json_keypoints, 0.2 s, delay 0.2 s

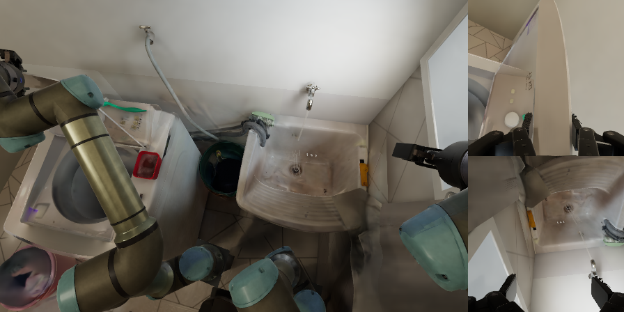R 387 -264 1038, 46 3 -89, -1 100 3, 87. L 321 768 1037, 38 65 -66, 80 12 59, 44. Camera 98 -8 1525, 34 22 -92, 33 -94 -10
{"right": {"points": [331.5, -267.4, 1144.2, 387.4, -317.4, 1036.4, 386.5, -210.5, 1039.3]}, "left": {"points": [274.9, 690.4, 1115.9, 346.6, 772.3, 1056.0, 294.8, 764.6, 1018.3]}}

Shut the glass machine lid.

{"right": {"points": [331.5, -267.3, 1144.2, 387.4, -317.8, 1036.4, 386.5, -210.2, 1039.3]}, "left": {"points": [232.7, 691.0, 1114.3, 308.2, 768.5, 1053.1, 256.9, 760.8, 1014.3]}}
